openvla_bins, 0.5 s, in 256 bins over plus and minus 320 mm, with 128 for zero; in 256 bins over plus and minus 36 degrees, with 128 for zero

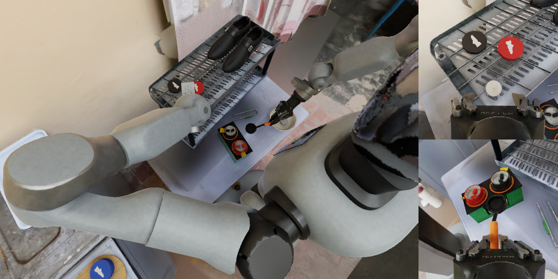R 301 -81 1033, -54 61 58, -16 -75 64, 17. L -85 -120 868, -12 -15 98, 99 -10 10, 72. Camera 1091, 0 -34 -94

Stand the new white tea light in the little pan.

128 128 128 128 128 128 0 128 127 131 128 128 128 145
